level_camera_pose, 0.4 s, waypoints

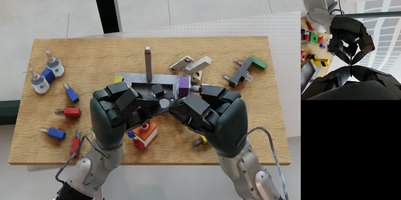R 22 502 248, -90 16 40, -13 -99 9, 1, tips -23 75 119, -21 83 117, -53 37 50. L -5 507 262, 93 -10 34, -13 -99 6, 2, tips 14 77 114, 18 87 113, 49 35 46. Camera 803, -3 89 46, 100 3 0
R506626312410516540487401509001t500500500i500500500m500500500 L499627315593490534487401506002t500500500i500500500m500500500

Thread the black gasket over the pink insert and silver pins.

R506625312410515540487401508000 L497627315593490535487401507023t502493503i501504502
